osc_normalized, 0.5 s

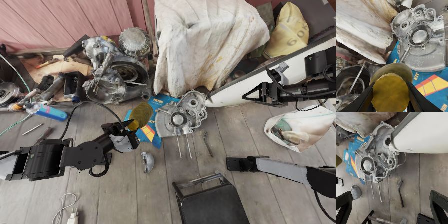R 270 -336 297, 22 51 -83, 9 -86 -51, 98. L 142 143 286, 66 -54 -52, -73 -30 -61, 38. Camera 53 2 704, 34 2 -94, 4 -100 0

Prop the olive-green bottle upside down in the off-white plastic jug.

[-0.040, 0.314, 0.067, 0.287, 0.177, 0.117, -1.00, -0.093, -0.268, 0.050, 0.088, -0.321, -0.174, 1.00]
